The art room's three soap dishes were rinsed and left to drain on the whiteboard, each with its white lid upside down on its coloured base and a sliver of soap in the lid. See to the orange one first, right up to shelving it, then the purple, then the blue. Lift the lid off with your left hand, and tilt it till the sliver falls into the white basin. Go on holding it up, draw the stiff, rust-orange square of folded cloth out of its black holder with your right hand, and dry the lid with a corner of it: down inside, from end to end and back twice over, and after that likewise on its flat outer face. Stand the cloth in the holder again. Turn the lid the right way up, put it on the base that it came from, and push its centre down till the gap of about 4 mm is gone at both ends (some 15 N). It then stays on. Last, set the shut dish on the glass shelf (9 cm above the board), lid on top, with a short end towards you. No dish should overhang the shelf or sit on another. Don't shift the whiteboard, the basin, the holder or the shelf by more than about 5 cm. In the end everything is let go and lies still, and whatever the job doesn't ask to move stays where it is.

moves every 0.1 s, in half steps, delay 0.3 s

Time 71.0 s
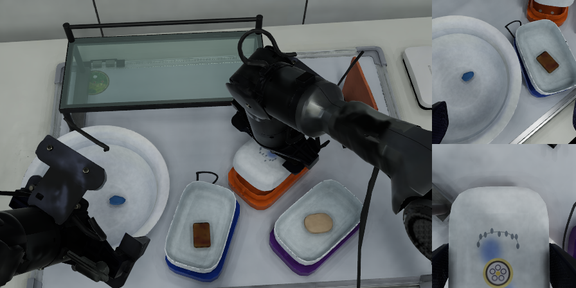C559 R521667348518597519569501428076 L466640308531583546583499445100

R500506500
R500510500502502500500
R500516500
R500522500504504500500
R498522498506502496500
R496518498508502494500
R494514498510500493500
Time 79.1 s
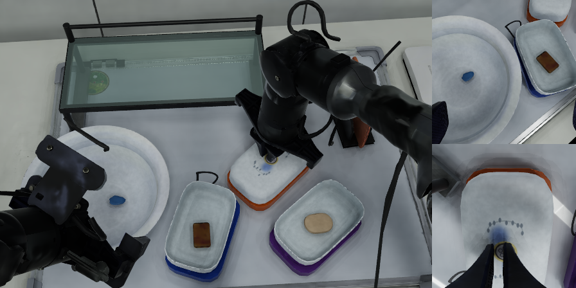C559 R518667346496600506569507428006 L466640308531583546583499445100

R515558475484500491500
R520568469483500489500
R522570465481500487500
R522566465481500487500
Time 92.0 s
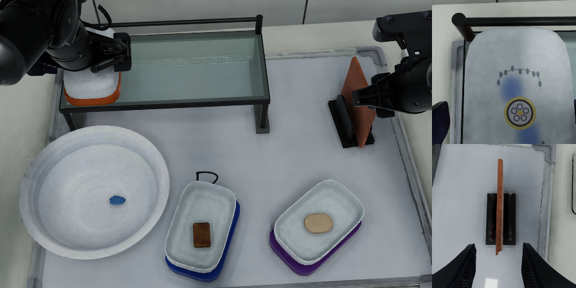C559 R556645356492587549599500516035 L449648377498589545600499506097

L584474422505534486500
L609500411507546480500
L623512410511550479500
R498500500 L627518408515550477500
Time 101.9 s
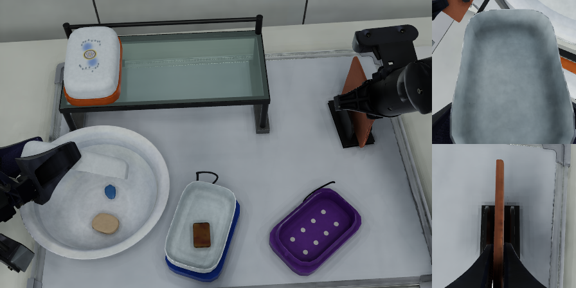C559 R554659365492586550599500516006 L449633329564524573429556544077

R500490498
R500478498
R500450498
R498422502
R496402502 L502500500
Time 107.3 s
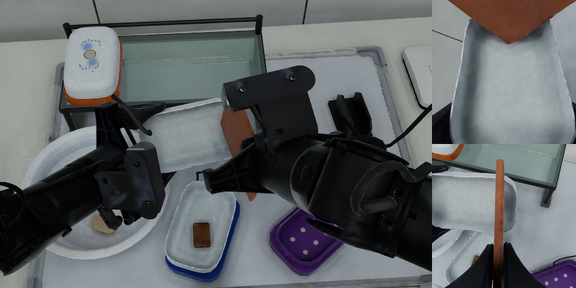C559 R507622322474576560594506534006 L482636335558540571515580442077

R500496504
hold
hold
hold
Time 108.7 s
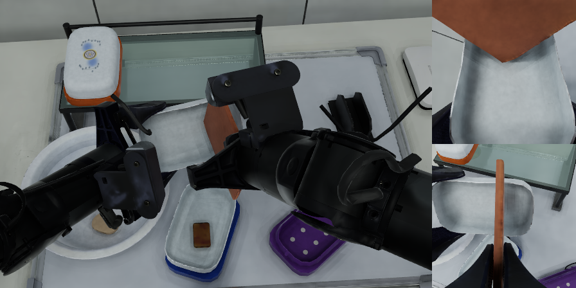C559 R500621321468575557592511537006 L482635335558540571515581443077

R455502486498488508495
R477502489498492504495
R492502494500498502495 L504498498
R514504499500502498495 L504498498
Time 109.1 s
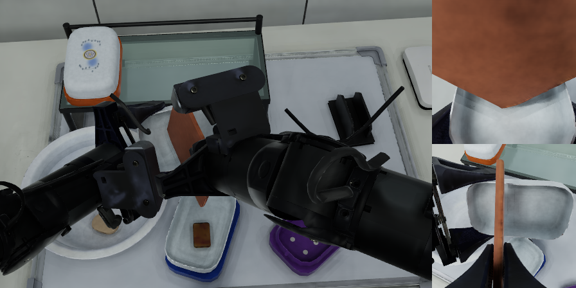C559 R492621320461574554589515543006 L482636335557540571515580443077

R532504502502506496495 L504498498
R552504507502512492495
R569506513503516488495
R575508518503518486495 L496500504
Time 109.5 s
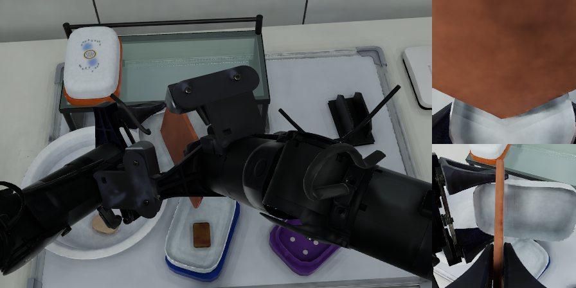C559 R492621319460574554589516544006 L482636335558540571515580442077

R577510518503518484495 L496502504
R563510513501516488495 L496502504
R550508508501512490495 L494502504
R526504499500506494495 L496502504
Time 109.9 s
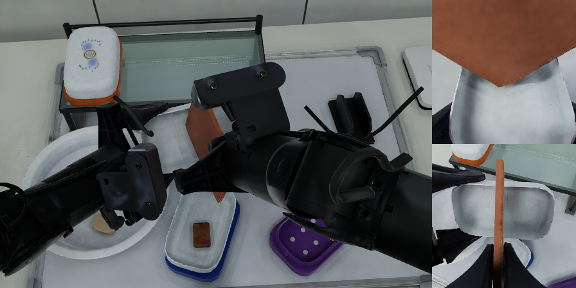C559 R500621322467575558592511538006 L483635334559539571515581443077

R508502492500502498495 L496502502
R487500485498496502495 L496502502
R469500480498492504495 L496502502
R451500478498488508495 L496502502
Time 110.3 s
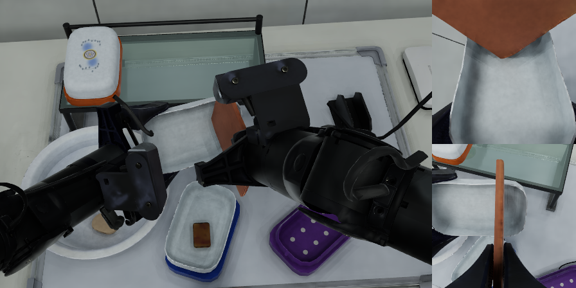C559 R504621323472576559593508535006 L483635334559539571515581443077

R435500475495484512495 L496502502
R429498476497482514495
R431498479497482512495
R445498481498486510495
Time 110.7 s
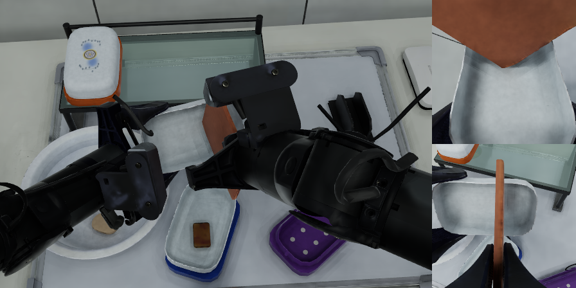C559 R499622322468575557592511538006 L483635335558539571515581443077

R457500484498488508495 L504500498
R477502489500494504495 L506498496
R492502492 L506498496
R514502497500502498495 L506498496
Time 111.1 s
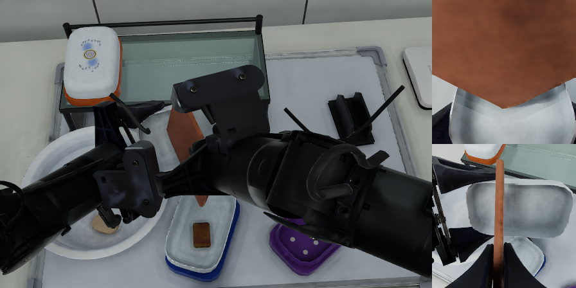C559 R492621320461575554589516543006 L482636335557540571515581443077

R532502504502508496495 L506498498
R548502506502510492495 L504498498
R558504511502514490495
R559508513503514488495
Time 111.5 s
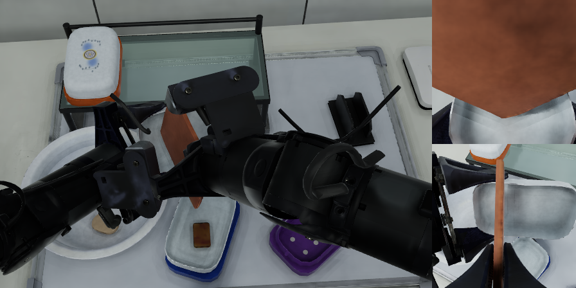C559 R492621319460574554588516544006 L482636335558540571515580443077

R554508511501514490495
R548508508501512490495
R542508508500510492495
R538508506500508492495
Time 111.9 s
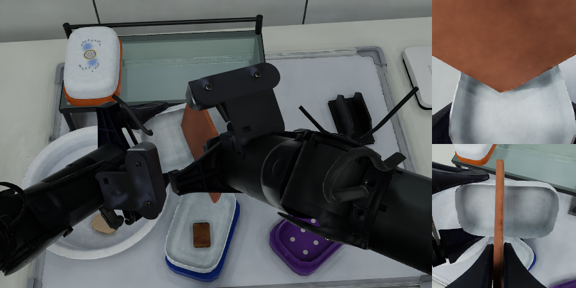C559 R498621321466575557591512540006 L483635335558539571515581443077

R534506504500508494495
R528506501500506494495
R528506501500506494495
R528506501500506494495
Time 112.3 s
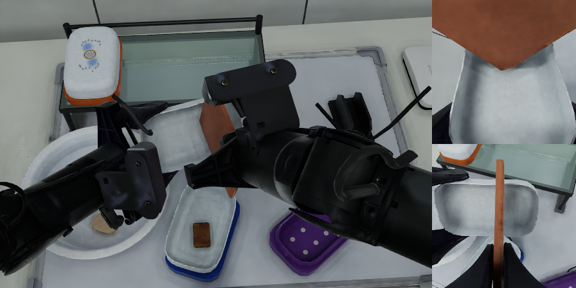C559 R502622323469575558593509536006 L483635335558539571515581443077

R528506501500506494495
R522504499500506496495
R518504499
R516502497
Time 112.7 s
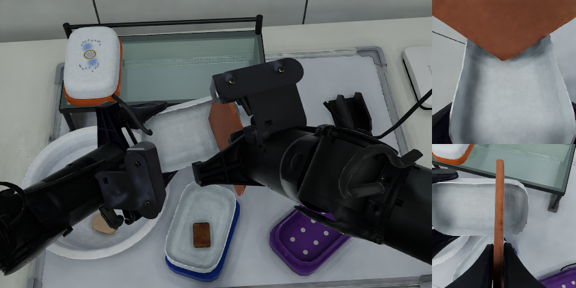C559 R504622324472576559593508535006 L483635335558539571515581443077

R516504497
R514504497
R510502497
R504498496
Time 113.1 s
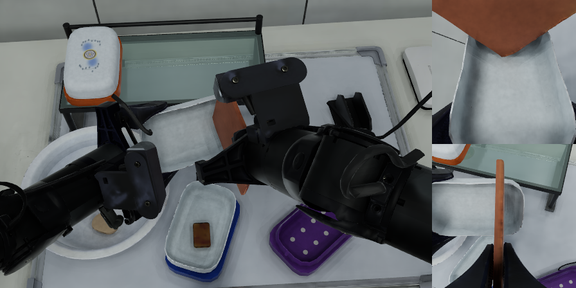C559 R505622324473576559594507534006 L483635335558539571515581443077

hold
hold
hold
hold
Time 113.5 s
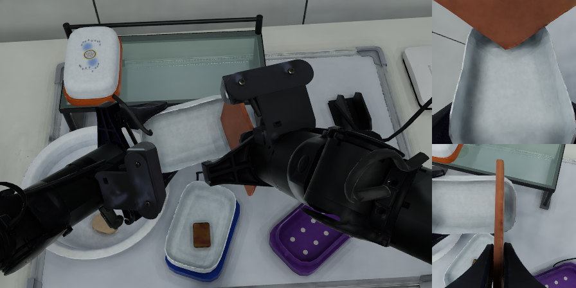C559 R507622324474576560594506533006 L483635335558539571515581443077

R502502502498494504495
R506504506496488508495
R505504510496484510495
R501504510495482514495
R498500506498486510495
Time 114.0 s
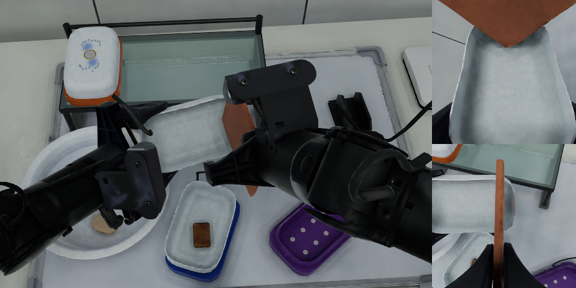C559 R508623324473576559594507534006 L483635335558539571515581443077

R494500504498492508495
R492498502500496504495
R492498502
R492498502
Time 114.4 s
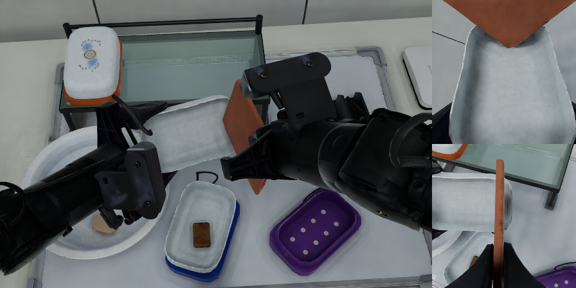C559 R509623325466576555591512540006 L483635335558540571515581443077

R492498502
R492498502
R494500502
hold
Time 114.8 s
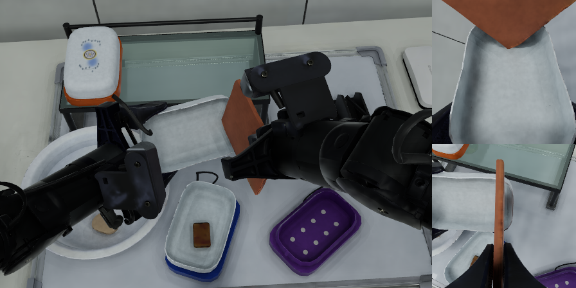C559 R509623325465576555591513540006 L483635335558540571515581443077

hold
hold
hold
R494500498498498502495
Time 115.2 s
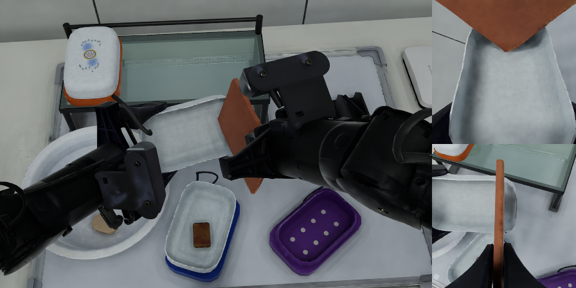C559 R508623325464576555590513541006 L483635335558540571515581443077

R488500493
R471496489498494504495
R457494484500490506495
R439492477499488510495
R429488474499486512495
R431488477497486512495
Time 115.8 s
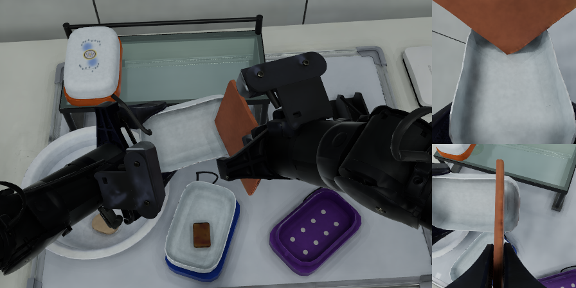C559 R506623324462576553589515542006 L482635335558540571515581443077

R435488479497488512495
R449490483498490508495
R459492486500492506495 L504498498
R480494495 L504498498
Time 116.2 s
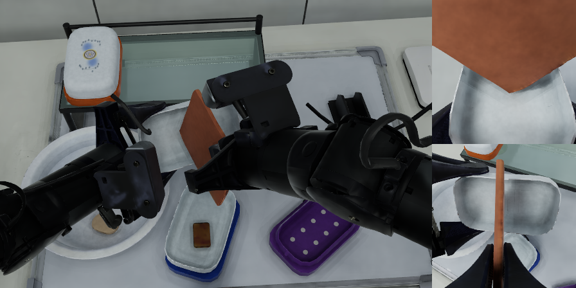C559 R496623321454574549585520548006 L482636335558540571515581443077

R498496500502500502495 L504498498
R518498509502504498495 L504498498
R535500514502508494495 L504498498
R553502521502512492495
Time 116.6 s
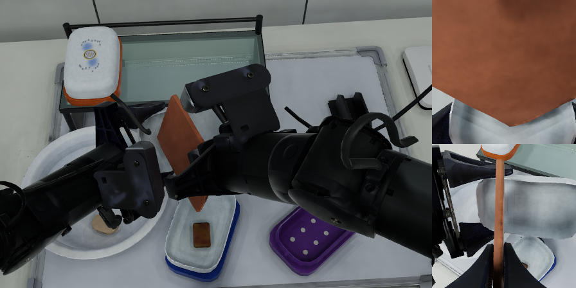C559 R492622319452574547583522551006 L482636335558540571515580443077

R563504525502514490495
R559508523503512488495
R553510519503510488495
R547510516501510488495
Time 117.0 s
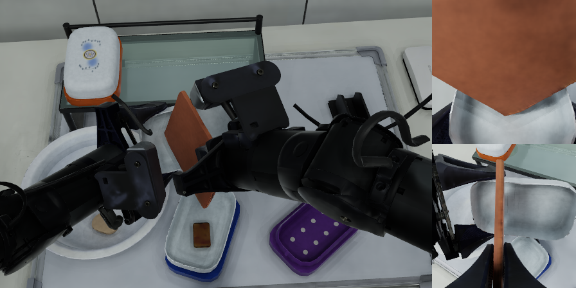C559 R496622321454573550585521548006 L483636335558540571515580442077

R543510516501510490495
R539510514501508490495
R537510512501508490495
R532510510500506492495
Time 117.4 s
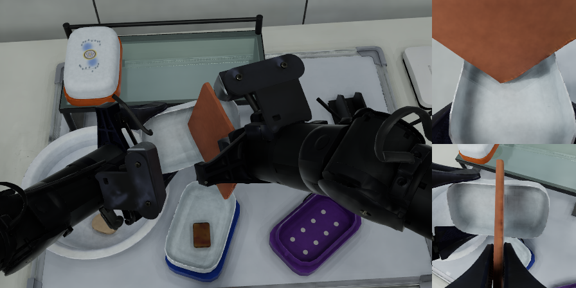C559 R501622323457574552587518545006 L483636335558540571515580442077

R532510510500508492495
R531510512501508490495
R530510509500506492495
R528510509498506492495
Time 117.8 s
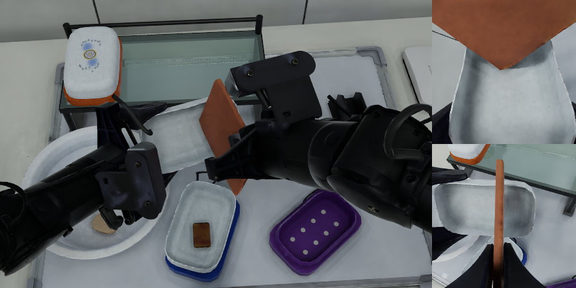C559 R504622325459574553588517544006 L483636335558540571515580442077

R524510507498506492495
R520508505498506494495
R518508503498504494495
R518508503500504494495
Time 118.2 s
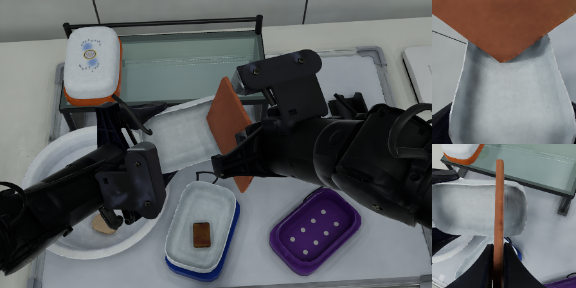C559 R506623325461575554589516543006 L482636335558540571515580442077

R516508503500504494495
R510506501
R504500500
hold
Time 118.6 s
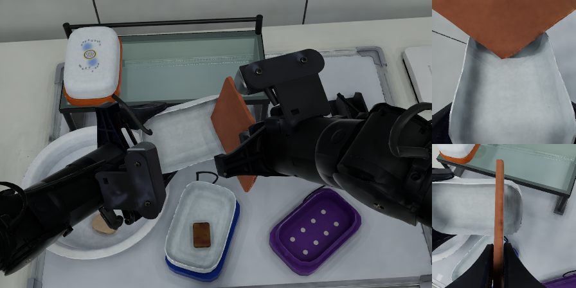C559 R507623326463575554590514542006 L483636335558540571515580443077

R496498498
R496498498
R496498498
R496498498
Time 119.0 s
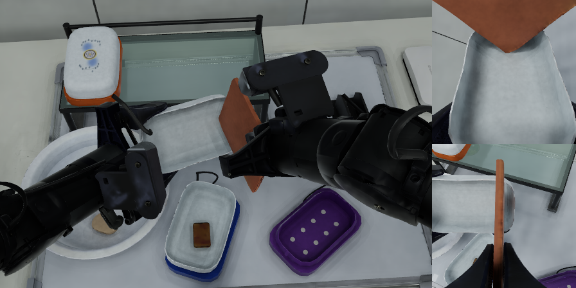C559 R508624326465576555591513540006 L483636335558540571515580443077

R496498498
R496498498
hold
R501492490
R505484482
R510470462500498502495
R515460447
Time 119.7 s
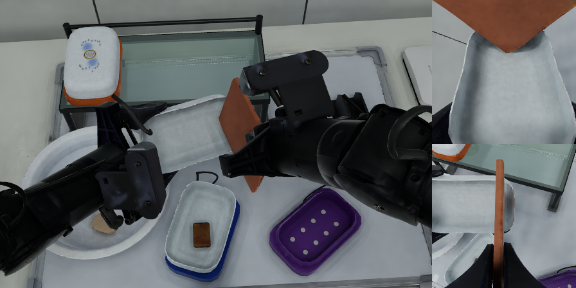C559 R508624326465576555591513540006 L483635335558540571515581443077

R519460449498494504495 L496500500491490488490
R522466457496492504495 L496496500483482477490
R521478473496488506495 L494492498470468458490
R521486483494484508495 L490492494461458446490
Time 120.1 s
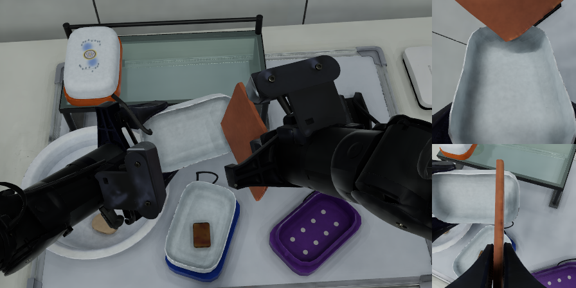C559 R510618319463575555590515541006 L483635335558539571516580443077

R518490491495484512495 L486494491453454438490
R512488493497482514495 L485498489449452435490
R508486496499482516495 L487498487445454435490
R506484500501482516495 L487498485445456437490
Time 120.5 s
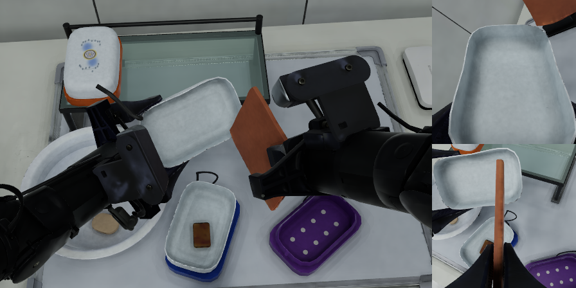C559 R514615316457575550587518547006 L483631334555535576547563438077

R504484502503484518495 L491494482441460437490
R502486504505484518495 L495486482441464435490
R500486506507486520495 L501478480437470435490
R500486508509488520495 L503476478435474437490
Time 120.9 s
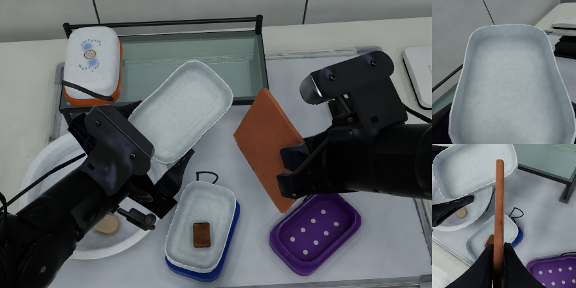C559 R517614316448573545581525554006 L482629332548538579578523442077

R500486508509488520495 L505474474433476439490
R499484510511490521495 L503474474433478441490
R498486510511492521495 L503474474435476441490
R498486510513492521495 L505474472437476441490
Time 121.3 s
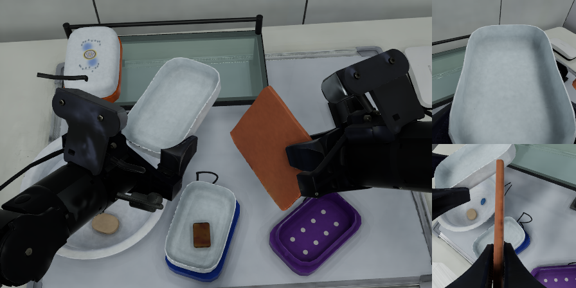C559 R518614316439567542574530560006 L483623329551545573586476455077

R499486510513494521495 L507476472441476441490
R499486510513494519495 L509476474445478441490
R499486510511496519495 L511476477449480443490
R499486510511496517495 L511478479453482444490
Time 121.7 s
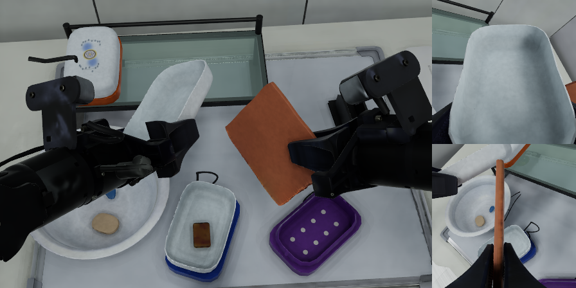C559 R518614317430559542568534565006 L484617325557550565576437482077

R499486510511498517495 L511480479461482448490
R500488508509498514495 L511482481464484452490
R500488506509498512495 L509490482468486458490
R498488506507498512495 L509496482470488462490
